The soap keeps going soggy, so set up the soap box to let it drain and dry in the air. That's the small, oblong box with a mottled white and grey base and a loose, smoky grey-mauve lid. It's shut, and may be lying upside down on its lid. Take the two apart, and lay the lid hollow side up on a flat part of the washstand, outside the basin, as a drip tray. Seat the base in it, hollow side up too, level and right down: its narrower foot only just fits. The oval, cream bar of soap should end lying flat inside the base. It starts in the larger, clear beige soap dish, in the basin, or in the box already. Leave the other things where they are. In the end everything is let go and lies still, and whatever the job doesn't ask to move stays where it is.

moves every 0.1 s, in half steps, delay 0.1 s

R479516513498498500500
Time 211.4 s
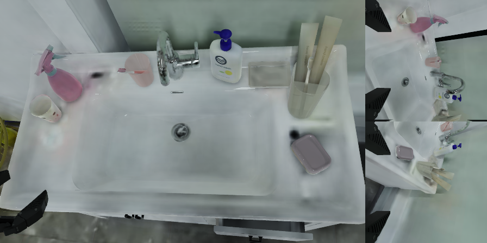C567 R617658278471559575593501536108e598670181 L395661288533559573591500459108e402664178

R456534525496498498500
R429552537492496497494
R413564544490494497494e496500496
R403568545488492497491e502500502
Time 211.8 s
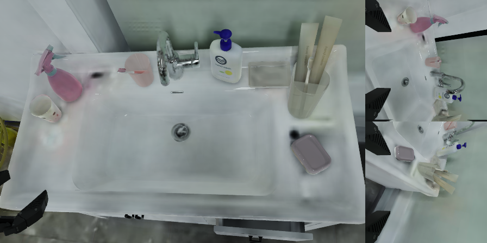C567 R608665285472562573593500536106e596671182 L395661288533559573591500459108e402664178

R403568541488492497493
R403566545490492495492
R400566547490490497495
R398564549490490497493
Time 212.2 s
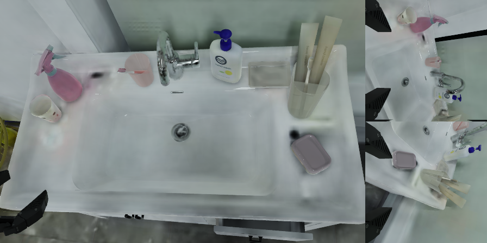C567 R590679294472569567592499539096e596672186 L395661288533559573591500459108e402664178

R402564549490492497495
R402566547494490498493
R440542526496494500495
R473512506
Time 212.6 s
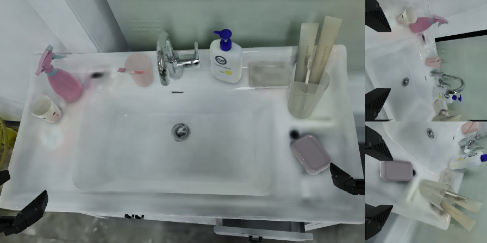C567 R573692303471572562590499544089e596676195 L395661288533559573591500459108e402664178

hold
hold
hold
R487510507498500500500
R475520514496500500500
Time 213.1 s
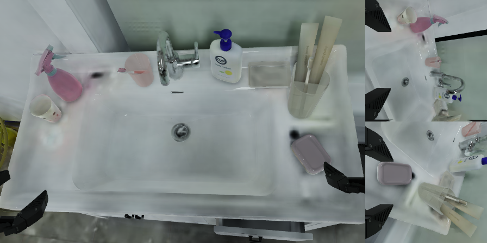C567 R571693304470572562590499544088e594677197 L395661288533559573591500459108e402664178

R460528521492498499500
R452534525494498500500
R465520516492500497500
R471514510492500497500e418534548
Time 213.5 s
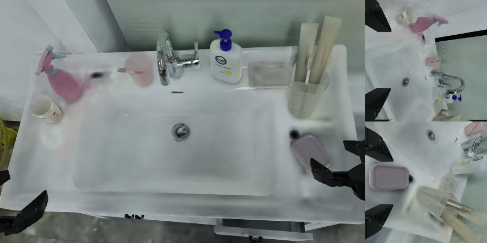C567 R565699308470574561589499545088e590680201 L395661288533559573591500459108e402664178

R465518514490500499500e424530549
R461516511492498499500e443520540
R469508508e470510522
R486502503
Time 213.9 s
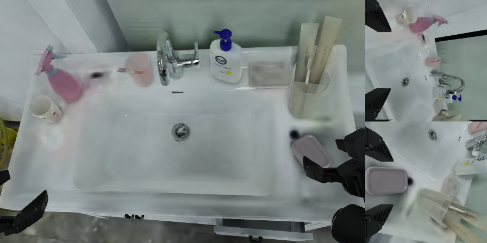C567 R561701310471577557589500545088e580684207 L395661288533559573591500459108e402664178

hold
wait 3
R496512506
R493526510
R493542510
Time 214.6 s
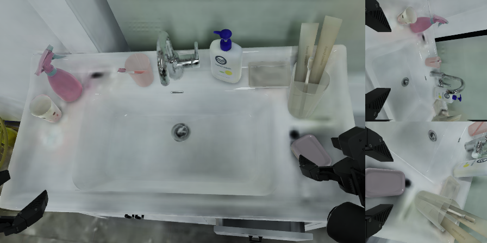C567 R560703312471576558589500545088e576684207 L395661288533559573591500459108e402664178

R493546510
R496534506
R498522502
R500510502500498500469
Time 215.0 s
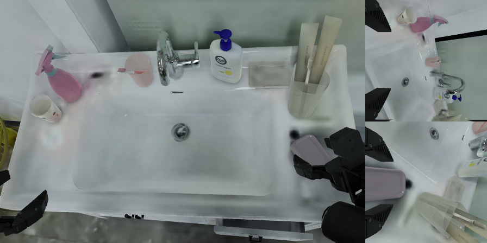C567 R558709314471577557589500545088e570685204 L395661288533559573591500459108e402664178

R500506498500498500469
R504504498498500500476
R502504498498502500490
R502504498498502500489
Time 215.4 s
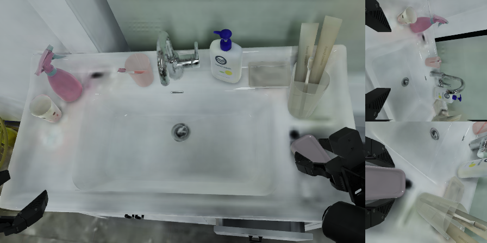C567 R558709314470577557589500546068e570685204 L395661288533559573591500459108e402664178

R502504498500500500489
R502480498
R502458496
R498440504
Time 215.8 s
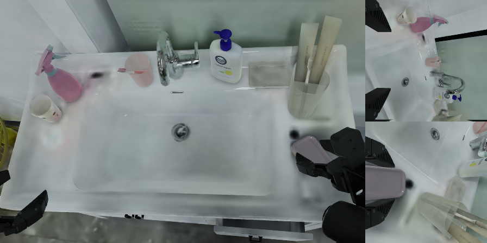C567 R559708312470577556589501545068e572685205 L395661288533559573591500459108e402664178

R497436508
R497458508
R495486508
hold
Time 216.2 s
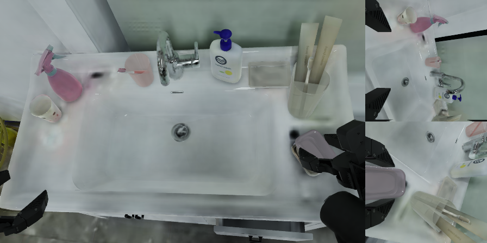C567 R559699313470577557589500546068e578684213 L395661288533559573591500459108e403665178

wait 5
R500488498499494512490 L530498502503502492500
R502478496498488524490 L558494506505504484500
R514466495498484534490 L589490510510508477500
R515460493497480542490 L607488512512508471500
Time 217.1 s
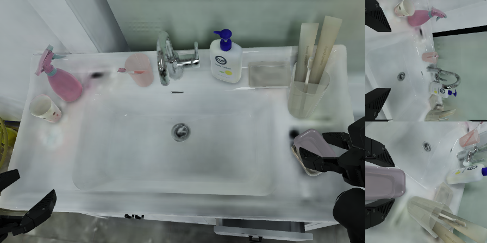C567 R557695312456573553584512553068e579684214 L403661289540554574590493457108e406668180

R522456498497480544490 L615486512514508469494
R522454498497480546490e545486517 L617484512514510471494
R524454498497480544490 L617486512512510471493e568530501
R526456496497480542490 L617486512512510469495e571518489
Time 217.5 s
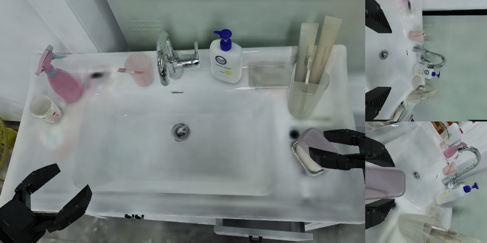C567 R558685310423551538561542567068e586682217 L430658291556534575583476449103e422678183

R520456495497478544490 L614490510512508469495
R520458495497478544490 L618490510512510469500
R520458497497478546490 L620488509510512469500e523460427
R518458495495478546490 L618494504508512469500
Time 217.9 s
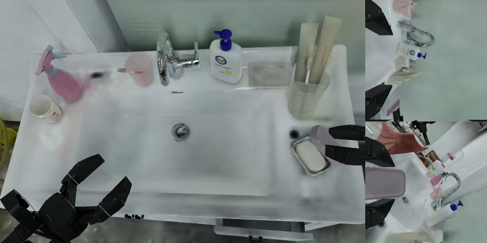C567 R560676308404521521529560575068e596677221 L453654295566513574573465441098e434678177

R516458495495478544490 L618502502506510468500
R514458495497476544490 L622494505508510467500e512478467
R512460495497476544490 L622494503509512465494e509490487
R512462495495476544490 L622492503509514465494
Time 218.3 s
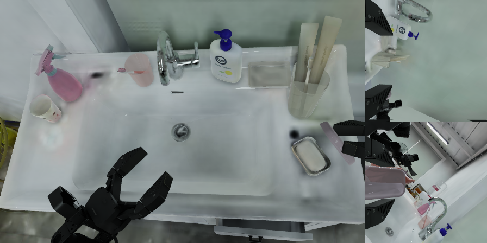C567 R562667306400492505498565576068e603672224 L473653296570495571562456435098e437673169

R490452497495482544490 L622492505508512467493
R470442500497490544490 L620486509512512467495e518524529
R438432504503504538490 L620488509510512467495e511530541
R417432510504516528490e446544472 L622492507510512467500
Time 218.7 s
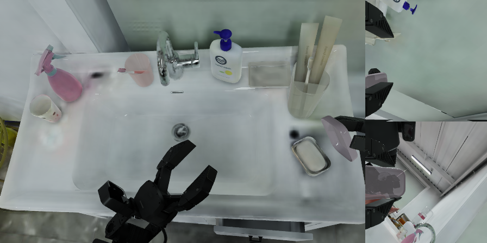C567 R558655306408461495471561573068e604670228 L497650298572473564546449427091e441676173

R411430506506522523490e439546461 L622490507510512467500
R412440504505524516490 L622488507510512469500e518540578
R426446503503520514490 L602492507508510474500e508536579
R442456502503516512490 L586496502507510480500
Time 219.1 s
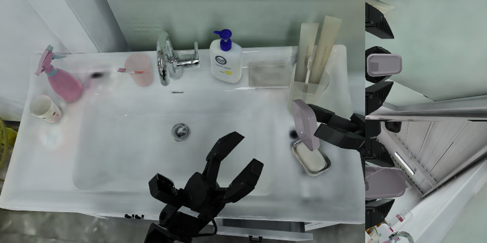C567 R538640309415448509475554580068e590680222 L522648300566450556527447420088e446683186

R472476500503508508490 L548498501505504490500
R494492498 L518500499e497506518
Le489504509
hold
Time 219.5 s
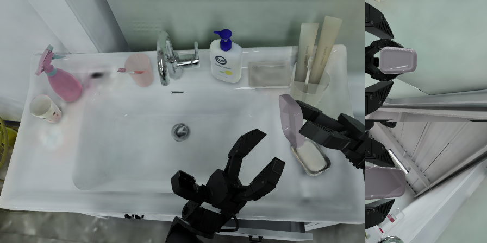C567 R534637309417445511476552582068e583682220 L528648300565446554524447418088e448686192

hold
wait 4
L513492509
L525484518
L532476522e499512546
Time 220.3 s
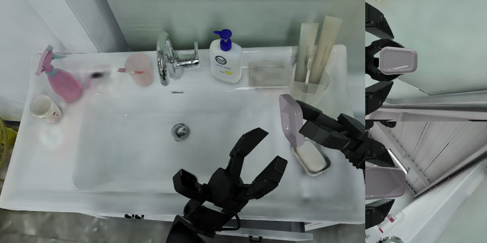C567 R534637309417445511476552582068e583682220 L530646302565446554524447419088e448687195

L534474525e494514554
L527478514
L515486509
L508496505500500500468e486504523
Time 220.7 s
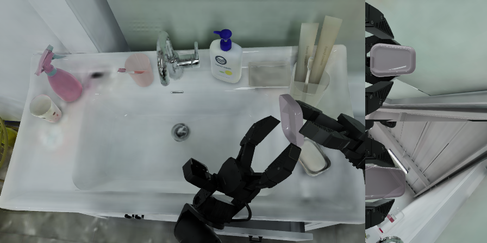C567 R534637309417445511476552582068e583682220 L535643306565446554524447418088e448688202

L504498502500498500468e483504519
L504500496502500500475
L502500500500500500488
L500500500500500500488
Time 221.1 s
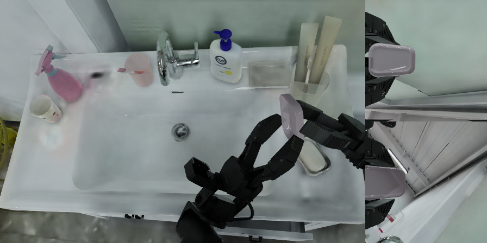C567 R534637309418445511476552582068e583682220 L535642306564446554524447418069e447689204

L500500500500500500488
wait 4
R498500498500500500517
R498500500500500500517
R498500500500500500514
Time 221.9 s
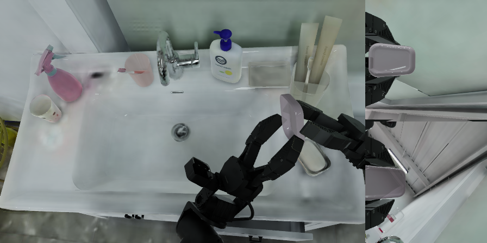C567 R534637309417445511476552582074e583682220 L535642306564446554524447419069e447689204

R502500502500502500506
hold
hold
hold
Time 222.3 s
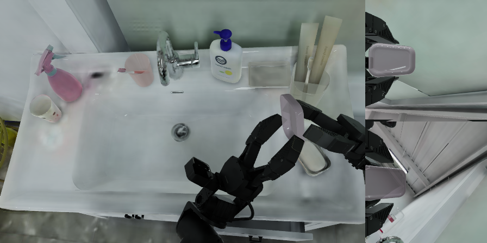C567 R534637309418445512476552582084e584682219 L535642306564446554524447418069e446689205

hold
R522514498
R543528493
R554554496495504486500 L485516487502502502490e451502515
R556568498494508473500e566476471 L468532474502504504490e423498511
R542568501493512459500e566472469 L477550478508516525490
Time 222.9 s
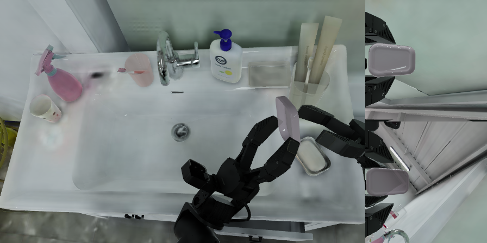C567 R542645308415450513481554582084e589681217 L533644305565446554524448418069e441689207

R522570502490514449500 L485554487513526539490
R514562499490514447500 L478550502519526545490
R514564499490514449500 L480548503519526543490
R514564501490514449500 L482548503519528543490
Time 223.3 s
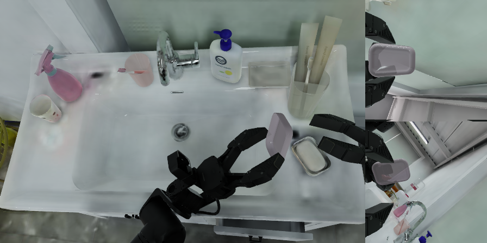C567 R547660309405488527514562577084e601675210 L529658302588465533520464409069e418685218

R514564501490512447500 L482552501517528545490
R516560499492512447500 L482550503517528545490
R516560499492514449500 L482550503519528543490
R514562499490514449500 L484542505515522537490
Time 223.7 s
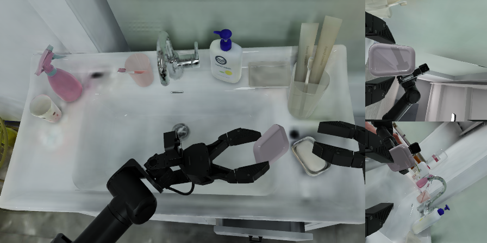C567 R550672310409522536541557571084e606671208 L526668301599490513511479403069e407678230

R514560499490512447500 L488536503512518529490
R514556501492512447500 L494518500507510515490e499492520
R512554503494512449500 L498508502
R510554503494512449500
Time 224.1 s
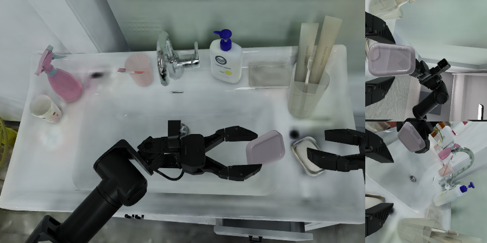C567 R555688310433561542571538559084e609669211 L524674302600506503504487401069e403674237

R508552505491512451500e526474552
R510554503491510451500
R524566504488514443500e541450569
R520562499488512447500e539448569
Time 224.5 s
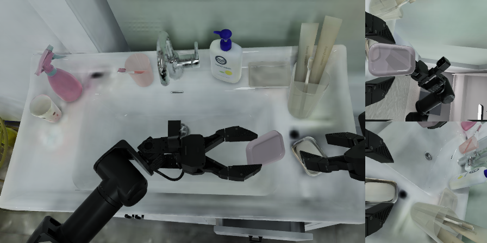C567 R557697311454577544583520552084e612666219 L524674302600506503504487401069e403674237

R522558500490512449500e539442567
R518540497490508465500e527458546
R510522495493502483500e512478523
R504504500
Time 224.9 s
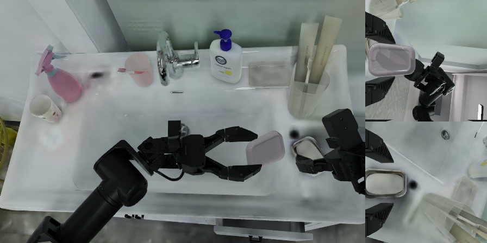C567 R559705311478588541589501546084e617659228 L524674302600506503504487401069e403674237

hold
hold
hold
R500514502
R498530502
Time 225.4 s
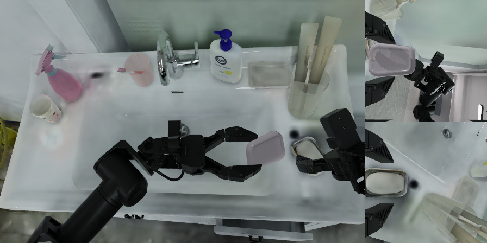C567 R560706312479588542589499545084e617658228 L524674302600506503504487401069e403674237

R492540499e507496488
R490540503e517484493
R498532500
R498520500
